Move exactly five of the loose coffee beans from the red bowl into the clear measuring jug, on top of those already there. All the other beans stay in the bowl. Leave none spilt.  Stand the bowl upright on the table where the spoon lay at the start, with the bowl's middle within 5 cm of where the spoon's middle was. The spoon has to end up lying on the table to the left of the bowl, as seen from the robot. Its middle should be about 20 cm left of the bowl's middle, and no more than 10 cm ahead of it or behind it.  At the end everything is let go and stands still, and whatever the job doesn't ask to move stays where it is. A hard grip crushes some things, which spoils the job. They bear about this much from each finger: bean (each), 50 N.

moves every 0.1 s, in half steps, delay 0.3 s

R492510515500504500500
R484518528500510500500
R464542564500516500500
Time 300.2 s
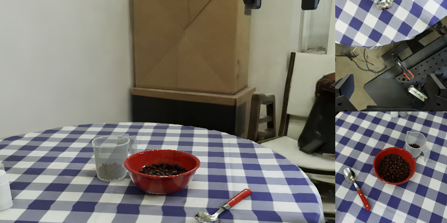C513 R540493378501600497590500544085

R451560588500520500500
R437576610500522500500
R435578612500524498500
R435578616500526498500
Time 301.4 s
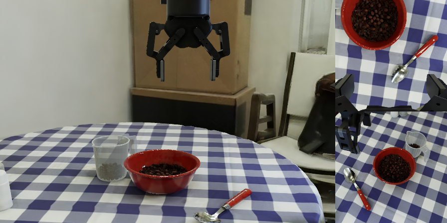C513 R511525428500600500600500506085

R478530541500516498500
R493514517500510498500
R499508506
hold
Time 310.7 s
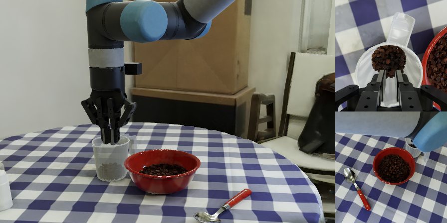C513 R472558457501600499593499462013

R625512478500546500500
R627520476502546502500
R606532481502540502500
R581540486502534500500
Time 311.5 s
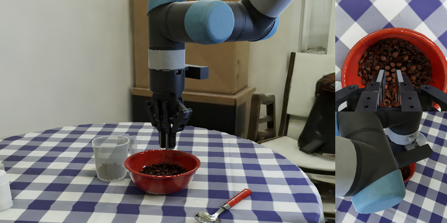C513 R505562449500600499565499424013

R502496502
R502496502
R502496502
R502496502
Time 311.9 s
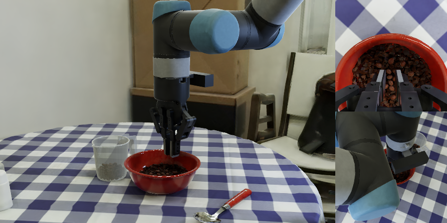C513 R506564449500600500563500422013

R502496502
R500496502
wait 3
R504514503
R507532505
R509554505
R508564503
R506554501
R504538499
R502520498
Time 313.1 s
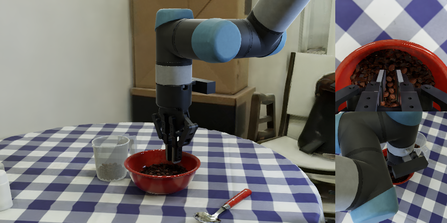C513 R507570450500600500563500422013

R503514496
R503510496
R502508498
R500508498
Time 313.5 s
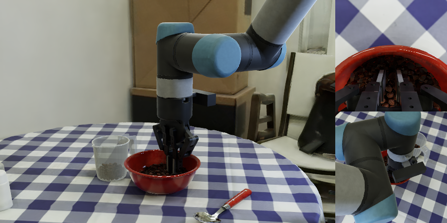C513 R507575451500600500563500422013

R500508498
R500504498
hold
R500502498498500500487
R500502500498500500487
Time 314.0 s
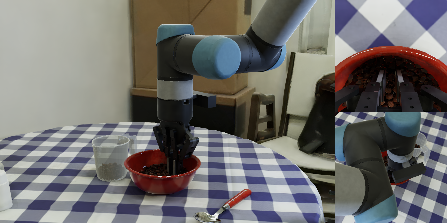C513 R508576450500600500563500422013

R500502500500500500488
R500500500500500500493
R500500500500500500493
R500500500500500500493
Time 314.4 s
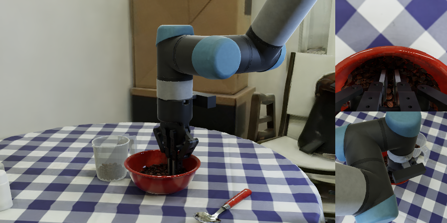C513 R508576450500600499563499422008

hold
R500484500
R498468500
R485428504
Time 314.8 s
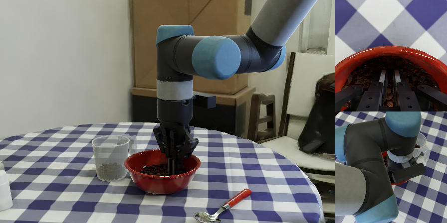C513 R508576450500600500563500422008

R471400508
R439394515
R414408520
R385442526
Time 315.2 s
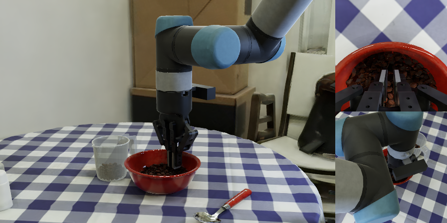C513 R507569450501600499563499422008

R371468526
R377494524
R394498521
R429502514
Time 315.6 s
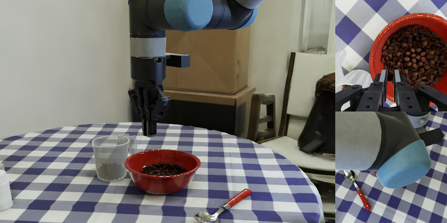C513 R491555454500600500563500422008

R452502507
R480502501
R490500499
hold
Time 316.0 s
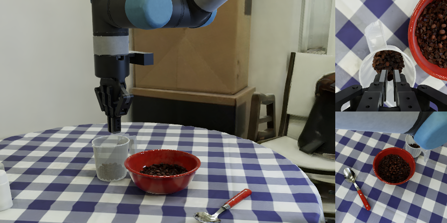C513 R473554458500600500563500422008

hold
R500514500
R502530500
R504560501
R506576501
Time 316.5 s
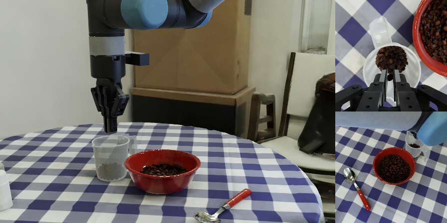C513 R472555458500600500563500422008

R506568501
R504548501
R502522500
R502512500
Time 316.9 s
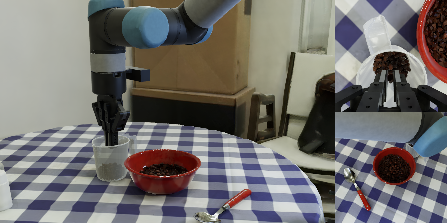C513 R472565458500600500563500422008

hold
hold
hold
hold
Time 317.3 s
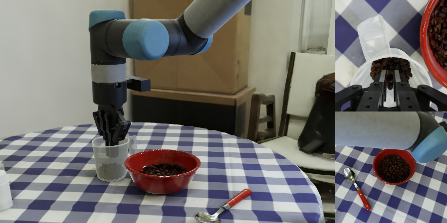C513 R472569458500600500563500422008

R502500500500500500514
R502498500500500500505
R502484502500500500505
R500468502500500500495
R500434502500496500500
R500410502
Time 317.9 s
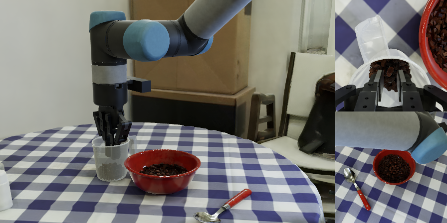C513 R473569458500600500563500422015

R516410498502478502500
R531426496502464502500
R567462487502446502500
R587484482500442502500
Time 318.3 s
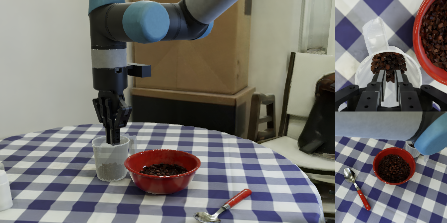C513 R473559458501600499565499424013

R611512476500438502500
R613520476502438502500
R592536481502446502500
R568542488502456502500
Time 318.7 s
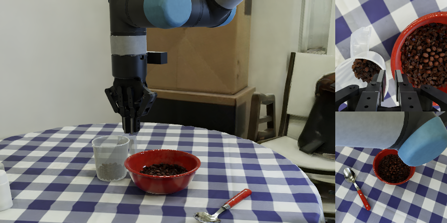C513 R486554455501600499586499449013

R533536495500476500500
R517528496500490500500
R500510500
R500504500
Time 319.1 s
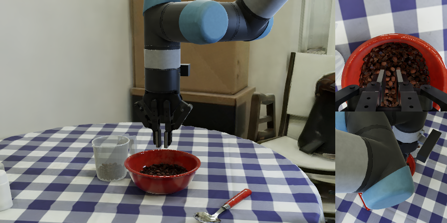C513 R502562452500600499598500478013

hold
hold
R497514504502508500500
R499532510502516500500
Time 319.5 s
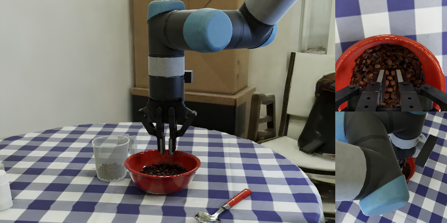C513 R503564452500600499598499481013

R499552510502516500500
R501558506500508500500
R500548502
R502534502
R500516500
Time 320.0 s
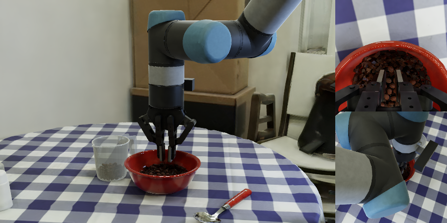C513 R503570453500600500596500473013

R500508500
hold
hold
hold
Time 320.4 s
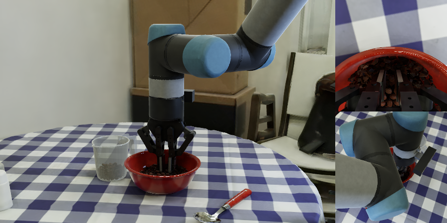C513 R503576454500600500596500473013

R500502498500500500487
R500502498500500500487
R500500498500500500489
R500500500500500500493
R500500500500500500493
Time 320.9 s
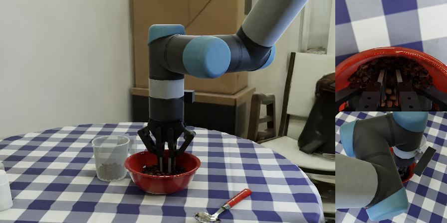C513 R503576453500600500596500473009

R500500500500500500493
R498486500
R498472500
R488434502
R477406505
R450396511
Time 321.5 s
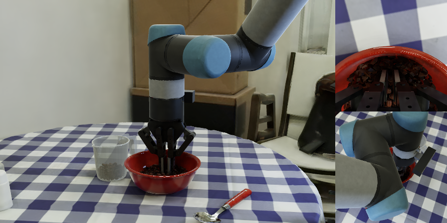C513 R503575453500600500596500473007

R430408512
R400436518
R386458518
R390484516
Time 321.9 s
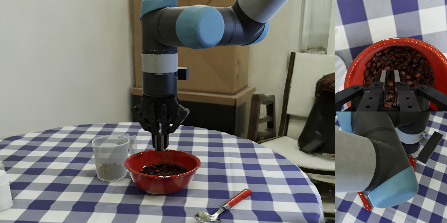C513 R498561454500600499596499473007

R407494513
R438500509
R459500506
R482500501
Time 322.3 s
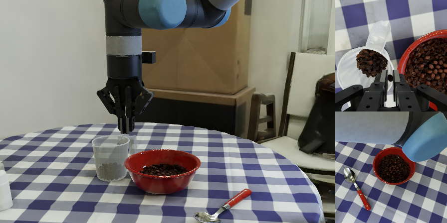C513 R479554457500600500596500473007

R492500501
hold
hold
R498514500
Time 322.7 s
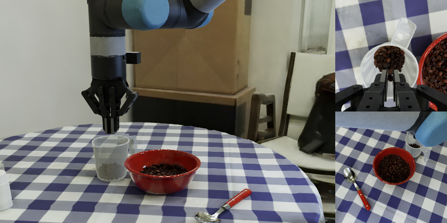C513 R472555458500600500596500473007

R496530497
R496558497
R497574495
R498568498
R500548498
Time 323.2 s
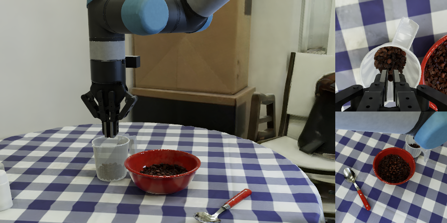C513 R472558458500600500596500473007

R502522498
R502510498
hold
hold
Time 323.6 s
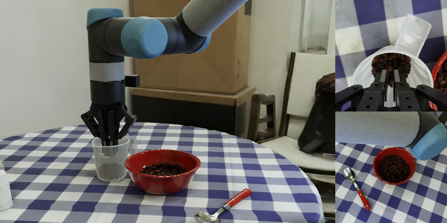C513 R471568458500600500596500473007

hold
R500500500500500500514
R500500500500500500506
R500482500500500500506
R500466500
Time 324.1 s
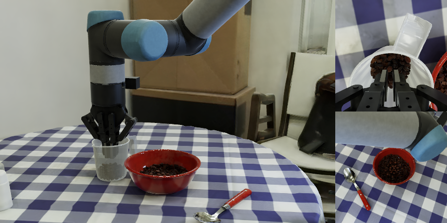C513 R471569457500600500596500473007

R502428498500496500500
R502404498502492500500
R522408487502474502500
R540432478502458502500
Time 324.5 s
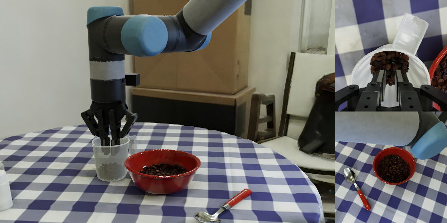C513 R472566457500600500596499473013

R577470455500440502500
R599494442502436500500
R619516431502434500500
R617520430502434502500
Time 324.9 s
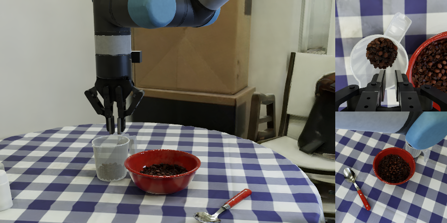C513 R477553453500600500600500491013

R599532442500442502500
R579542455500450502500
R544540478502474500500
R522530491502488500500
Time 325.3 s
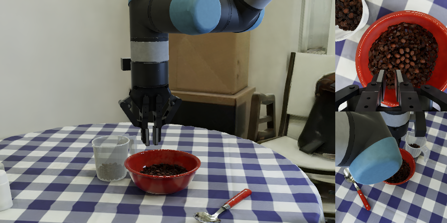C513 R497557441500600500594500533013

R504512503
R502504500
hold
hold
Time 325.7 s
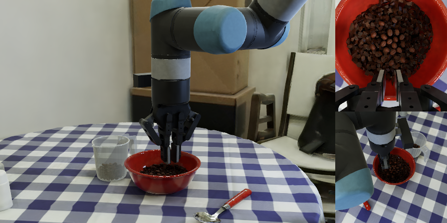C513 R505564436500600500587500548013

R499516506
R497532510
R497552510
R497558508
R499548506
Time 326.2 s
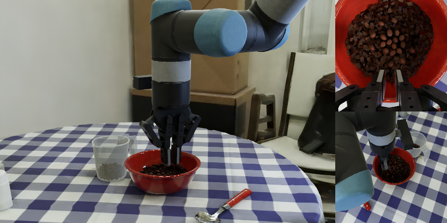C513 R505566436500600500587500549013

R499534504
R502516502
R502510500
hold
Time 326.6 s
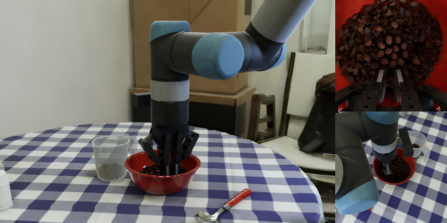C513 R505574438500600500587500549013

hold
R500504500500500500487
R500502500500500500487
R500502500500500500489
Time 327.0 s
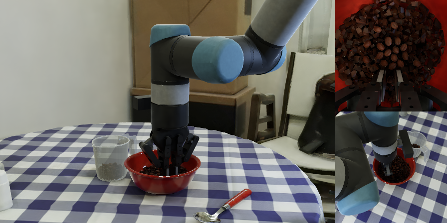C513 R505576438500600500587500549013

R500502498498500500493
R500502500500500500493
R500500500500500500493
hold
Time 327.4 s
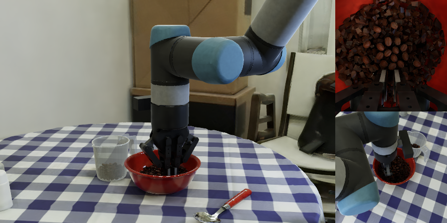C513 R505576438500600500587500549007

R500482500
R498464502
R484424510
R471398518
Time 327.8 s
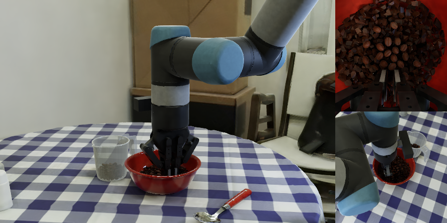C513 R505576438500600500587500549007

R440394536
R420410549
R393446565
R383470570
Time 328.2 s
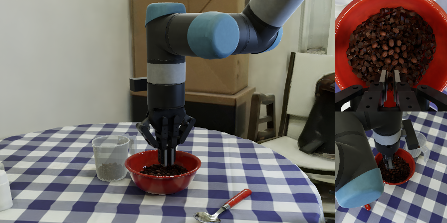C513 R502564440501600499587500548007

R388494564
R403498555
R436502537
R456500524
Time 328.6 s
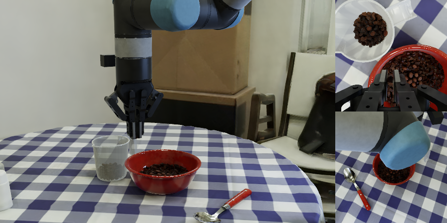C513 R484555451500600500588500548007

R481498507
R488498502
R496498497
R496498497
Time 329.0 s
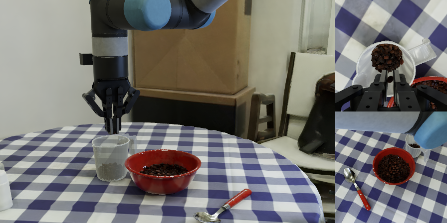C513 R473555458500600500588500548007

R496498497
R496496497
R496498499
hold
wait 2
